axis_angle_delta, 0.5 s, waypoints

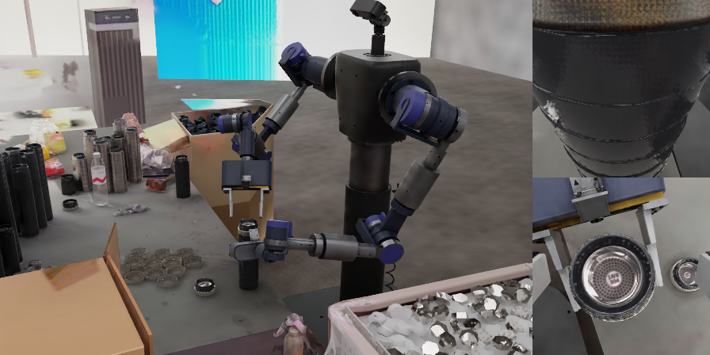R 432 98 251, 22 58 -79, 94 -35 0, 84. L 428 109 145, -7 -93 -36, -100 8 0, 88. Camera 939 1675 974, -32 -88 -34, -94 34 0

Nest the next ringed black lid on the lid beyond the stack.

right position: -0.1 0.8 -1.8; rotation: 0.75 0.57 0.35 0.1; gripper: 7.9
left position: 0.0 0.1 0.0; rotation: 0.40 -0.91 -0.12 0.5; gripper: 8.2
